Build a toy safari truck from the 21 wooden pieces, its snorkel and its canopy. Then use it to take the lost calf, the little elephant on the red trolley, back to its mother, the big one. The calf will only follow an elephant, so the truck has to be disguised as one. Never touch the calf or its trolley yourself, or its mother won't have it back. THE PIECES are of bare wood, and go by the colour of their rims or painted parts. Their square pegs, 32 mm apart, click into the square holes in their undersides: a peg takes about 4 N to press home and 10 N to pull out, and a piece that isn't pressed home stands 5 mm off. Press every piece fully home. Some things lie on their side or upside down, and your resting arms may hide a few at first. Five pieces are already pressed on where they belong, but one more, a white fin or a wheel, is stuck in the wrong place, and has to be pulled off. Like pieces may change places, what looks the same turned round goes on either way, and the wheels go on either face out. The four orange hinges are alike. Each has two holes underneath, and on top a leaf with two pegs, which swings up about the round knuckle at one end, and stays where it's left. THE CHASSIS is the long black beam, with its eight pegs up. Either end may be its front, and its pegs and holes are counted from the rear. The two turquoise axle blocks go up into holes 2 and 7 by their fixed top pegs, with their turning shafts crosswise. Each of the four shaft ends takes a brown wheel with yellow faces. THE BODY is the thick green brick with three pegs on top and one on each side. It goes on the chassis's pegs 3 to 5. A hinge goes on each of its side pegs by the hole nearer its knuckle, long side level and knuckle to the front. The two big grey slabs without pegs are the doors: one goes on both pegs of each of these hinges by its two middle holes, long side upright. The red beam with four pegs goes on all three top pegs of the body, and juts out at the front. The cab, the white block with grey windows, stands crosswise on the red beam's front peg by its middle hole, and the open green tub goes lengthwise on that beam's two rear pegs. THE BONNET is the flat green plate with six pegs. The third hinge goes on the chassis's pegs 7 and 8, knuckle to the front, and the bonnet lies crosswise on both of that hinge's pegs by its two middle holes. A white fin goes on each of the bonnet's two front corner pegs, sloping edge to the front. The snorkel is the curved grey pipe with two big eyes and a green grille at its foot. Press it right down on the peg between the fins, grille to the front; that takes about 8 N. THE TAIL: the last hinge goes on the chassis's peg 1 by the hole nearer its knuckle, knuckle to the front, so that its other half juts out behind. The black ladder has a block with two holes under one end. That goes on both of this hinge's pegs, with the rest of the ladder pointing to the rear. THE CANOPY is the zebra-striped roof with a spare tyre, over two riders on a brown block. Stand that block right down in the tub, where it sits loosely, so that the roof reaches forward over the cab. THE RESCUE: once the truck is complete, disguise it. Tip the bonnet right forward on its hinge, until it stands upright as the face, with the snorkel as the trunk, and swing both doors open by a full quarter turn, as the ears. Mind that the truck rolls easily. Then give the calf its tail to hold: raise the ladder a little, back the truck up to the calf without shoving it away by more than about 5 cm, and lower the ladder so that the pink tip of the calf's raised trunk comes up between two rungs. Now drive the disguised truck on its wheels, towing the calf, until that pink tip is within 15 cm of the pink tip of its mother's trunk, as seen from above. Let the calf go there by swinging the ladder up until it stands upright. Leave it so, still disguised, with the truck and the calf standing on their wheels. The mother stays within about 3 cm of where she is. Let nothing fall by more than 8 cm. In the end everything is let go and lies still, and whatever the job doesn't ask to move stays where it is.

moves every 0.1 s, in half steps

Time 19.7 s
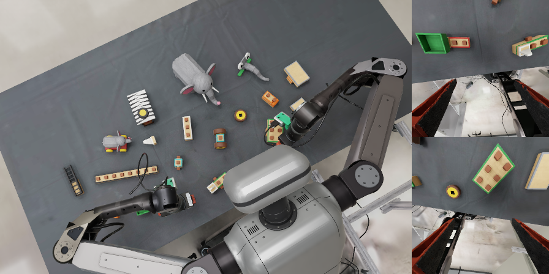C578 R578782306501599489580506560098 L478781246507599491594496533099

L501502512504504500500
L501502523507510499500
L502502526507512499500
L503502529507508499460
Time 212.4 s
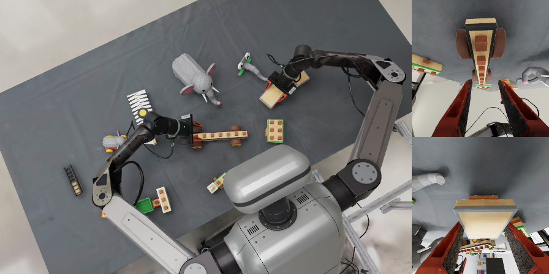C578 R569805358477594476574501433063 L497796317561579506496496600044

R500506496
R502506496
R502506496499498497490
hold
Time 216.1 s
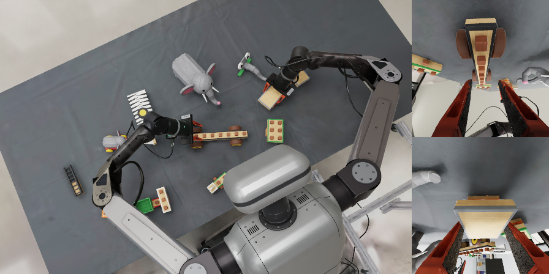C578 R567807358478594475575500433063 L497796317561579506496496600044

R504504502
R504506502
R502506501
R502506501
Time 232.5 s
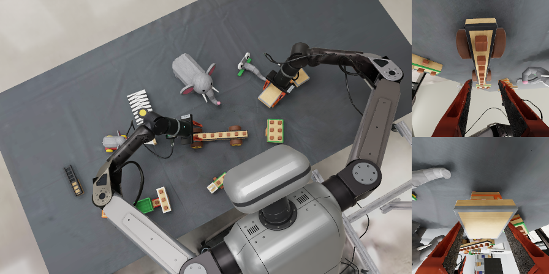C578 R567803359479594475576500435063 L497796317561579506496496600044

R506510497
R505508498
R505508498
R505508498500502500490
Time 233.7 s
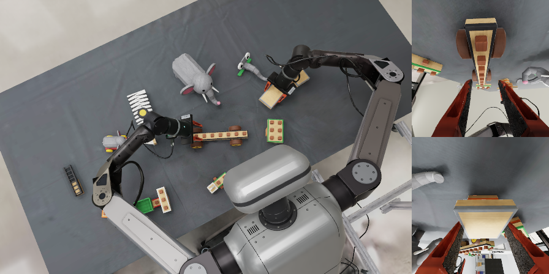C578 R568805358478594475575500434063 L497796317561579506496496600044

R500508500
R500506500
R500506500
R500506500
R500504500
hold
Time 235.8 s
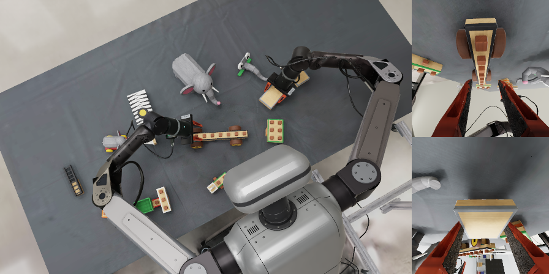C578 R569808358478594476574500433063 L497796317561579506496496600044

R499510497
R499510497
R499510497
R499510497
R499510497
R502510496
R502508496
R502510496
R502510496
R502510496
R502508496
R502510496
R502510496
R502510496
R502504496
R502498496
R500492496
R499488493
R498490495
R500494496
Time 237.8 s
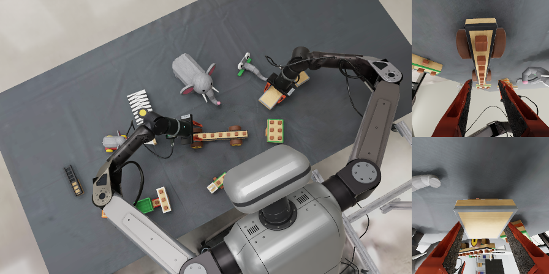C578 R568808358478595476575500434063 L497796317561579506496496600044

R500496500
R500498500
R501498498
R500500496
R499500497
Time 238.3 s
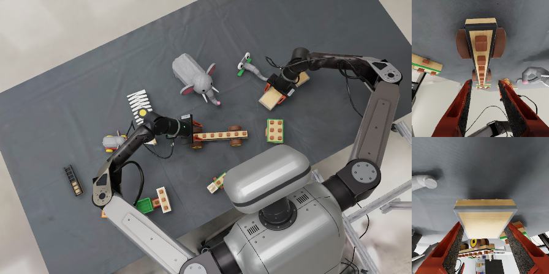C578 R569809358479595476575500434063 L497796317561579506496496600044

R498498499
R497498501
R497496501
R497494501
R497494501
R497494501
R497494501
R497494501
R497496501
R499496502
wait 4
R500502500
R502506501
R504512500
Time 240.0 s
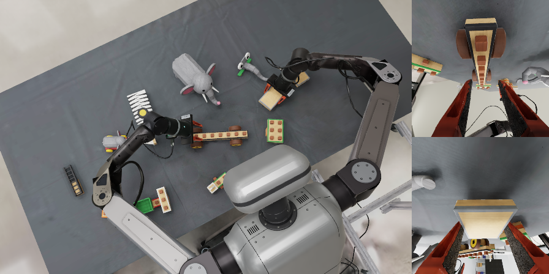C578 R569810358478594475575500434063 L497796317561579506496496600044

R507516499499500497490
R508518498
R511520497
R511522497
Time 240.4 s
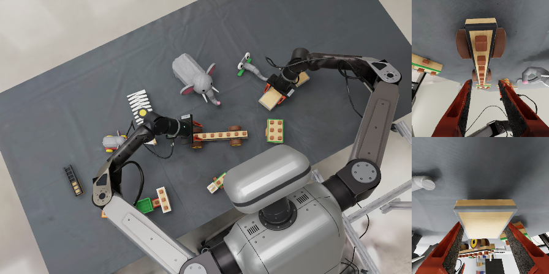C578 R569810358478594475575500434063 L497796317561579506496496600044

R514526496500500496490
R516528495
R519528494499500493490
R519528494499500493490
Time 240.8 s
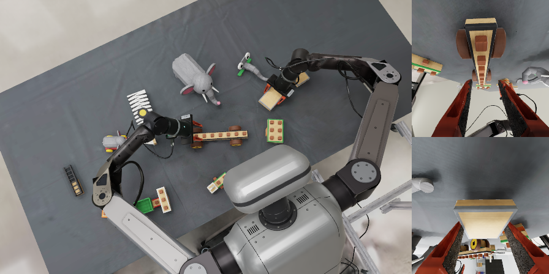C578 R569811358478594475575500434063 L497796317561579506496496600044

R514524494
R516524495
R509514496499500497490
R501504498498500499490
R496496500499500502490
R496498498
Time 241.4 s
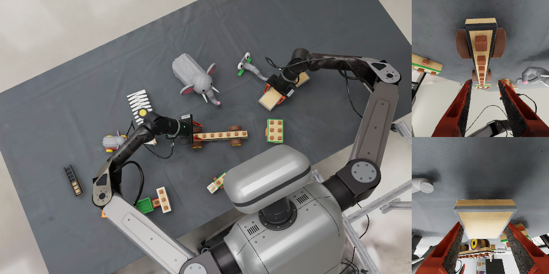C578 R569811358478594475574500433063 L497796317561579506496496600044

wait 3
L501500498509510505500
L500500496515520510500
L502498492517528514507
L504496488517532514507
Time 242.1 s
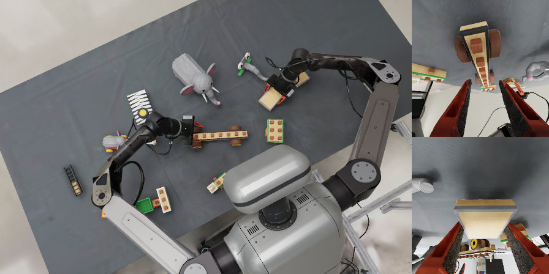C578 R569811358478594475574500433063 L497796316556583505510487599048

L509498484517534514500
L511498483517534514500
L512498482517534511500
L510496481517534511500
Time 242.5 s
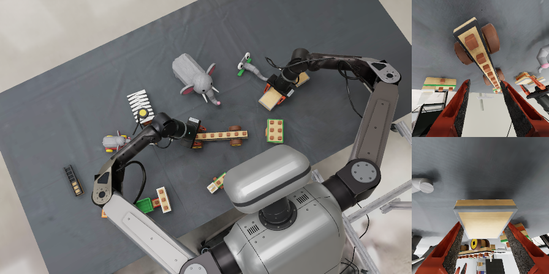C578 R569811358478594475574500433063 L498796312549587503535477591050

L510498478517534511500
L510498478517536511500
L511498476517536511500
L511498476517534511500
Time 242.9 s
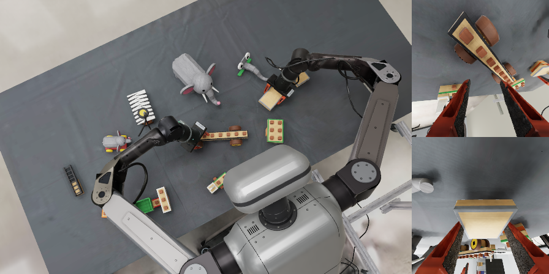C578 R569811358478594475574500433063 L500796308543590502558471576050

L513496475515534510500
L511498474515536510500
L511498474515536510500
L511498474515536510500
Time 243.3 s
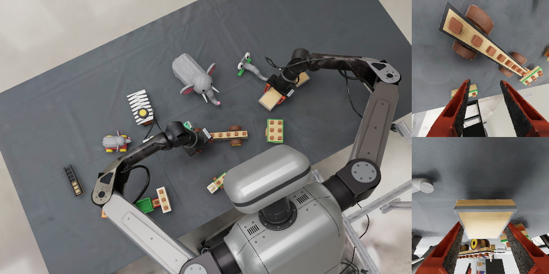C578 R569811358478594475574500433063 L502796303537593502576468556050

L514498474516536509500
L514500474516536509500
L513500471516536509500
L513502471514536508500
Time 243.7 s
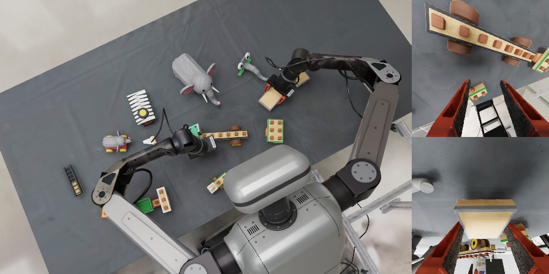C578 R569811358478594475574500433063 L504795298532595505590468531050

L514502469514536508500
L513502471514534508500
L509502480509522505500
L509502480509520505500
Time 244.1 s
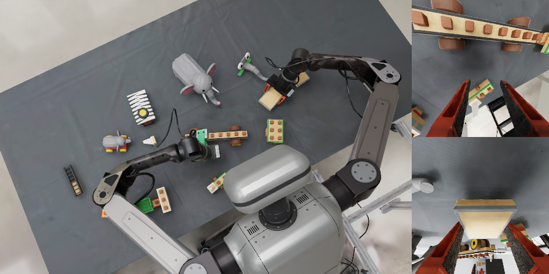C578 R569811358478594475574500433063 L506795294528596507595471510050

L511502476512528507500
L511502479508522502500
L510504478508522502500
L510504478513528505500
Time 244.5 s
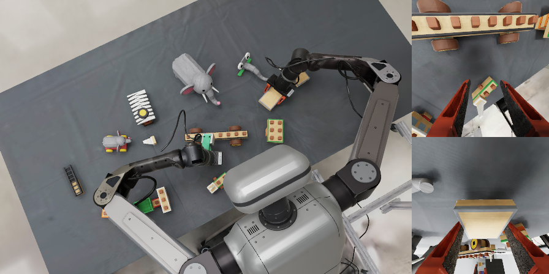C578 R569811358478594475574500433063 L508796290527596510596474490050

L510504478509522505500
L509504480507520504500
L511502476512526504500
L512504477510522503500
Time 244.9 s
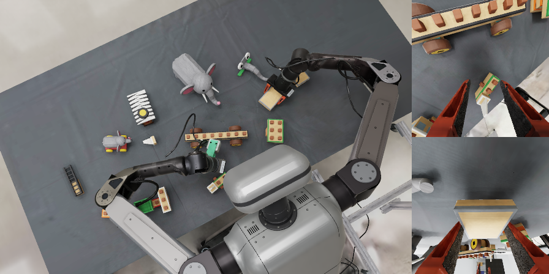C578 R569811358478594475574500433063 L510796286526596512594478473050

L510504478509522505500
L511506476511526506500
L512504477508522502500
L514506478508522502500
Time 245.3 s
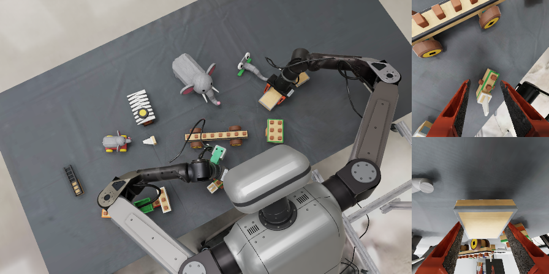C578 R569811358478594475574500433063 L511797282525596515589483457050

L512506477512526504500
L513508475510524503500
L514508478508520502500
L511510483510520503500
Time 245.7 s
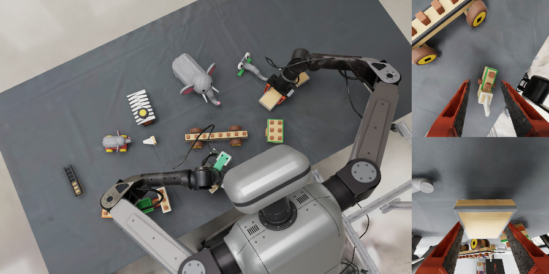C578 R569811358478594475574500433063 L513798278525595518581489442050

L512510482508520502500
L511508483506516501500
L510508490505514503500
L508512493505512503500
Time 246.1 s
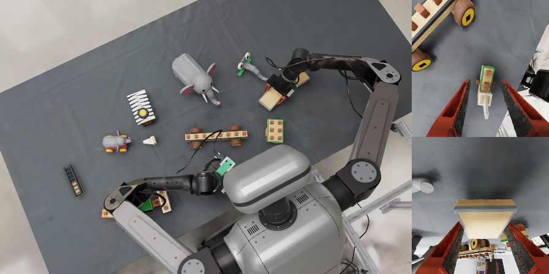C578 R569811358478594475574500433063 L515800276526595519574494433050

L510512494505512503500
L508512493504512502500
L510510494504512500500
L507508495504508500500
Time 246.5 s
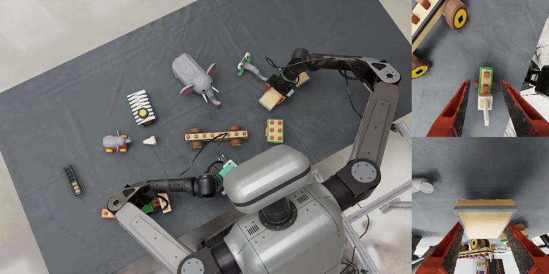C578 R569811358478594475574500433063 L516802275526594520569497428050

L506508494502506501500
L504508497
L503508499
L504506502
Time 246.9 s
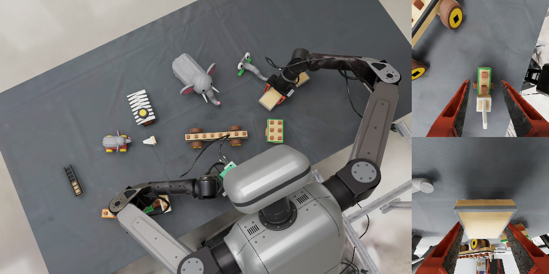C578 R569811358478594475574500433063 L517803274527594520567497426050

L504506502
L503508504502502501500
L502508501
L502508501
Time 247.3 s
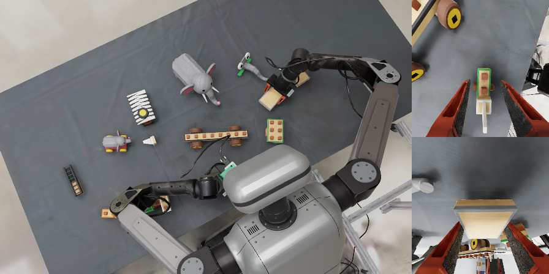C578 R569811358478594475574500433063 L518804274527594521566498425050

L501506503
L501506503
L502506501
L504508502
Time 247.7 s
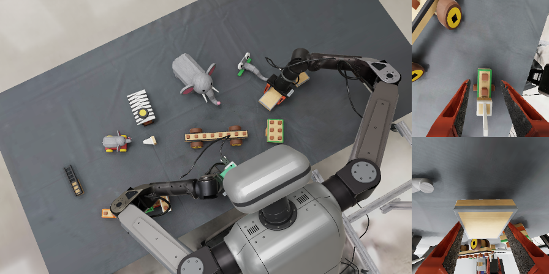C578 R569811358478594475574500433063 L518805274527594521566498425050

L504508502
L504506502
L502506501
L502506501
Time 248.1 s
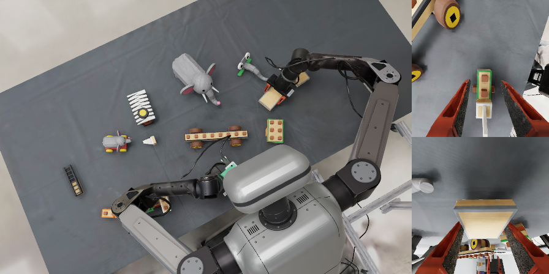C578 R569811358478594475574500433063 L518806275527594521566498425050

L501504503
hold
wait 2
R500488500 L503512504
R500476500 L504520505
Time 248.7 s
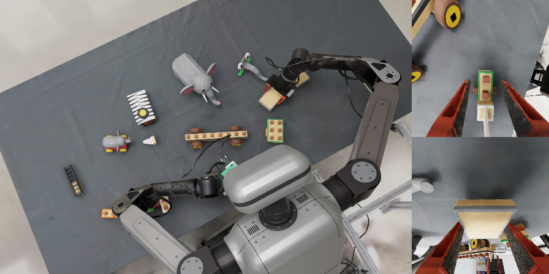C578 R568811357478594475575500433063 L518808275526594521566499425050

R501472498 L508522502500500500500
R499464502 L507518504
R501464503500500504490 L507518504
R501462503499500506490 L505518503502500501500
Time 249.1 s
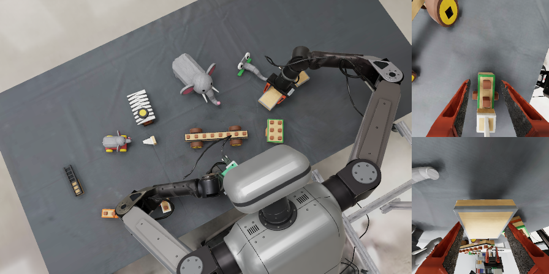C578 R567805357477594474575500434063 L519811276526594522566499425050

R504462502499502506490 L507518504
R502464501499500506490 L508516502
R497466496498500508490 L504512505
R495468493497498510490 L504510502
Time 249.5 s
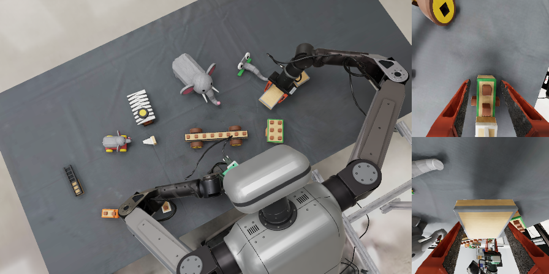C578 R567800355473592472575502434063 L520814277525594522566500425050

R492468489496498512490 L504510502
R491468491496498512490 L506512501
R492468489496498512490 L505510503
R492468489496498512490 L506510501
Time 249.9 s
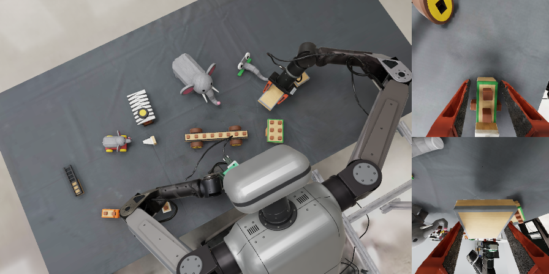C578 R565795352467589468576505436063 L520816277525594522566500425050

R497476494498500508490 L504506502
R494478494498500508490 L504506500
R491476488495498509490 L504506502
R488474484494496511490 L504506500
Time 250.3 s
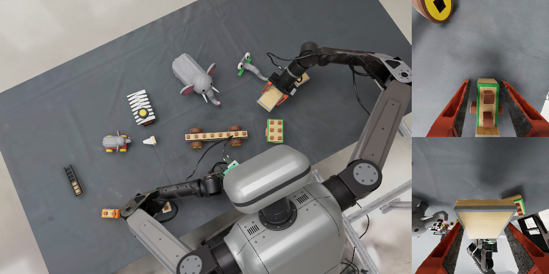C578 R563791350463586465577507436063 L520817277525594522566500425050

R488474484494496511490 L504506500
R488474484494498511490 L504506500
R488474484496498512490 L504506502
R492480489498498508490 L504504502
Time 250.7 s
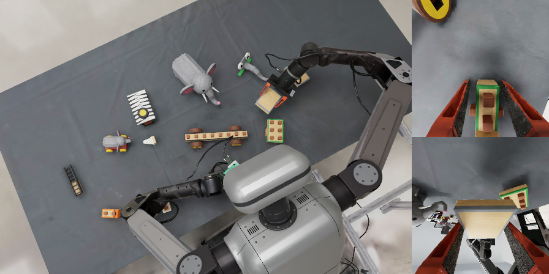C578 R560787347458582461578510438063 L521818277525594522566500425050

R492480489496498507490 L504502502500498500468
R490478485495498509490 L504500500500500500468
R487476482494496511490 L503500499500500500479
R485476481494496511490 L501502498500500500488
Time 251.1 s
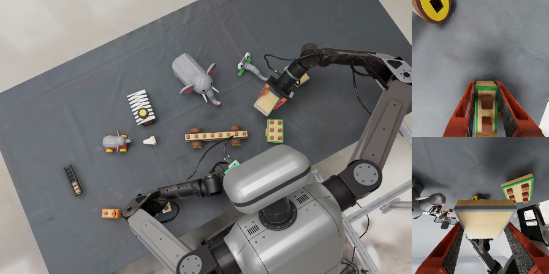C578 R558784344454578457578512439063 L521818278525594522566500425031

R485476481493498510490 L501502498500500500488
R485476481493496510490 L501502498500498500488
R491482488496496507490
R489484487496498507490 L501496498
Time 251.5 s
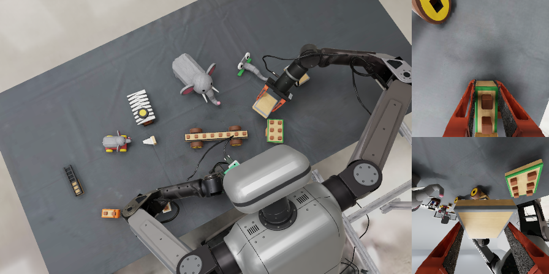C578 R556781340451573453579514440063 L521818278525594522566500425031

R485482481493498510490 L501490498
R483480477493496510490 L500486500
R484482475493496510490 L500482500
R484482475491496509490 L502480501
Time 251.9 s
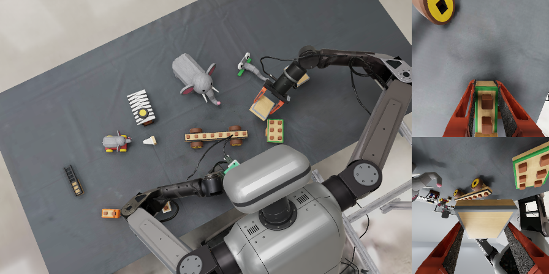C578 R552777336447567448579516441063 L521816278524594522567500426031

R484484475491496509490 L503482499
R489490483494498506490 L502488501
R487490482493498505490 L503484499501504498490
R485490476490496506490 L503480499503506499490
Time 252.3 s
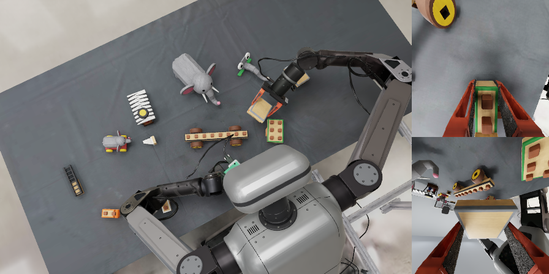C578 R550774333445562444579517441063 L521814278525594522566500425031

R483490473489496508490 L502476501504508500490
R483490473488496509490 L503478499503508499490
R483490473488496509490 L502476501504508500490
R486494479490498506490 L502480501504506500490
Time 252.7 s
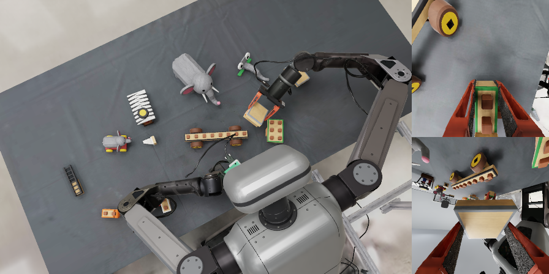C578 R546772329443555439579518442063 L521810278526594523563502422031

R485496478488498505490 L506482501505510498490
R482498474486498506490 L507484504507516499490
R481500472486500506490 L506482506509518500490
R481500472484500505490 L506482506509518500490
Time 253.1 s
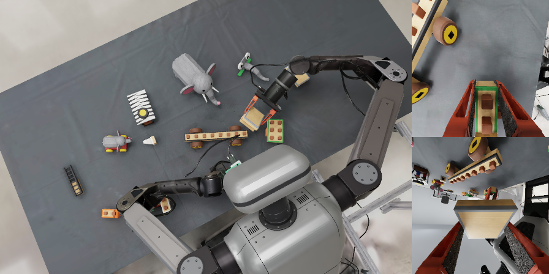C578 R543772325441547435579516441063 L522807279528593525554507416031

R489500483489498503490 L505486503505510498490
R489508483489500503490 L506486506508514498490
R485512481487502502490 L510482507512522499490
R485516481486502501490 L508480511512522499490
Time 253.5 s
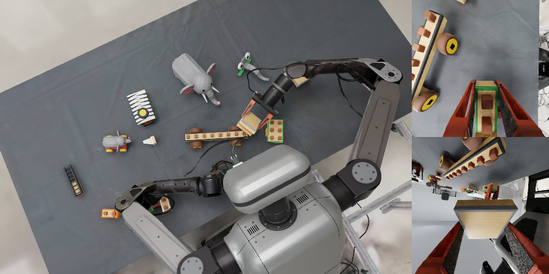C578 R540772321440542432579514440063 L523805280531591527545511411031

R486516483491500500490 L513480514513524500490
R487516486 L514480517515528501490
R491512491 L511484513511520501490
R498506495 L514484517512520499490
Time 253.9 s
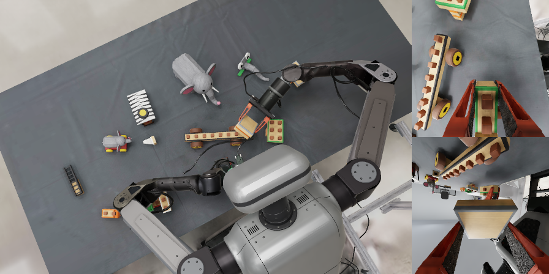C578 R538775319440539430579513440063 L525801284535589530528521406031

L518484517513528500490
L515486515511522501490
L513488518512520502490
L517488518515524501490
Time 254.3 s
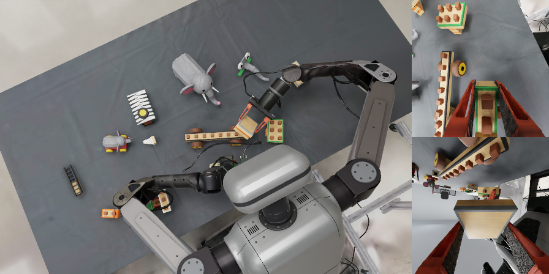C578 R538775319440539430579513440063 L528798286539587531511529405031

L514490517512520499490
L515488519513520500490
L515488522515524501490
L516490517511520501490
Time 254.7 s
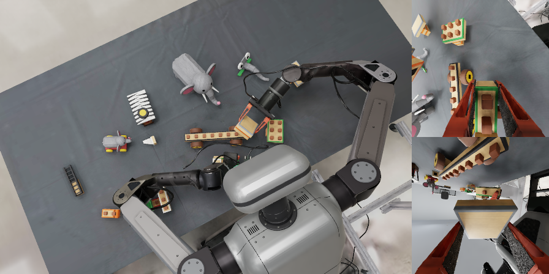C578 R538775319440539430579513440063 L531797289543584533497537407031

L513490518511520501490
L515490519515522501490
L515490519515520501490
L516492517512518502490
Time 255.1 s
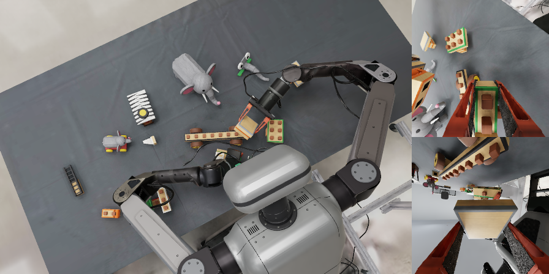C578 R538775319440539430579513440063 L533795293547582534482546413031

L514492517511518501490
L512492516511516501490
L510492515509514500490
L509494509505508498490
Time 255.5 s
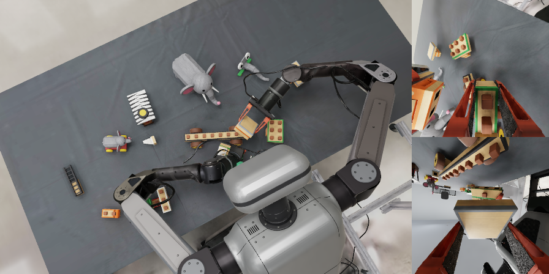C578 R538775319440539430579513440063 L535794296550580534472552419031

L507496508507508499490
L507496508508512502490
L509496509508512502490
L509494509507510499490
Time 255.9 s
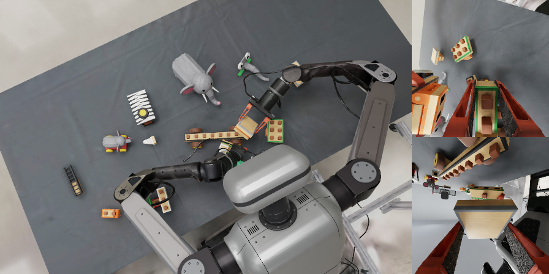C578 R538775319440539430579513440063 L537794297551579534466555424031

L510494507507508499490
L507496508506508501490
L506498506504506500490
L505496507505506498490
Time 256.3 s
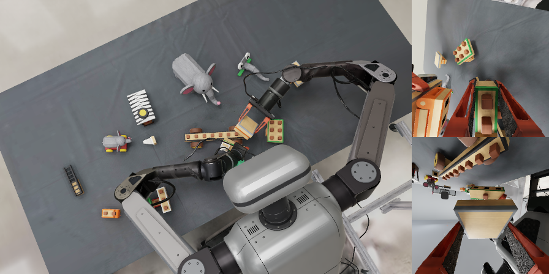C578 R538775319440539430579513440063 L538793298553578535462558428031

L504496505505508498490
L503498506504508500490
L503498506504506500490
L503496506504506500490
